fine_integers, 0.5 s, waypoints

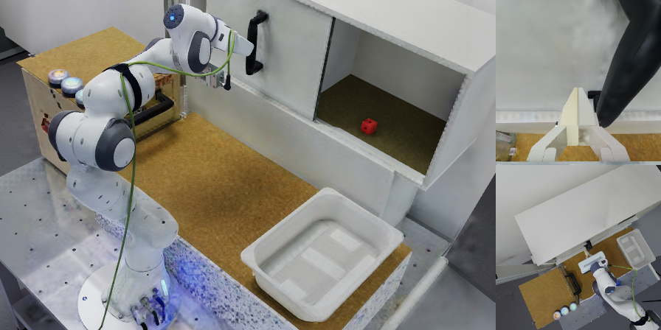R 536 135 604, 84 1 -54, 1 -100 0, 0. Camera -610 -876 1437, 58 48 -66, 68 -73 6
53613,13492,60373,-27501,-86,-15038,0

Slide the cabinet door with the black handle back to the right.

53656,13611,61052,-27418,-89,-15191,0
